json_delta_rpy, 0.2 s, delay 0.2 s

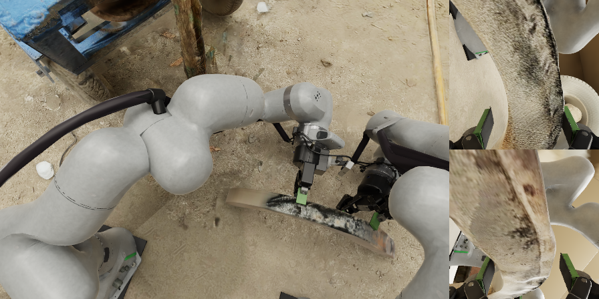R 291 -321 168, -91 35 23, 3 -48 88, 88. L 288 -166 182, -100 -6 -2, -3 14 99, 88. Camera 164 -6 838, 31 10 -95, 33 -95 0

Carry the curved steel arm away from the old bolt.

{"right": {"position": {"x": 8.8, "y": -4.8, "z": 6.7}, "rotation": {"roll": -0.3, "pitch": -8.0, "yaw": -3.2}}, "left": {"position": {"x": 8.1, "y": 3.5, "z": 8.5}, "rotation": {"roll": 0.1, "pitch": -8.6, "yaw": 1.7}}}
